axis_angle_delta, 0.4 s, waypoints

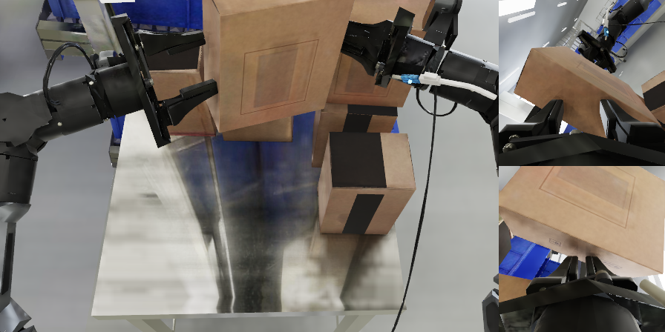R 409 -107 451, 46 89 3, -25 10 96, 9. L 342 70 472, 40 -92 -3, -52 -20 -83, 46. Camera -33 -7 881, 50 4 -87, 1 -100 -3

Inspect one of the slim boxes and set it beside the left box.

right position: 0.6 0.1 1.9; rotation: 0.29 -0.46 -0.84 5.5; gripper: 1.0
left position: 0.3 -0.3 0.5; rotation: -0.83 0.00 0.56 1.8; gripper: 4.5
